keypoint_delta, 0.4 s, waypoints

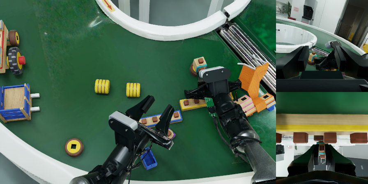R 199 981 530, -19 48 85, -98 0 -21, 13. L 57 825 365, 57 -6 82, 78 -28 -56, 46. Camera 1019, 0 90 43, 100 0 0

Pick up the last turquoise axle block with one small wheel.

R498478499487500497513500502 L500500500503498497496501502
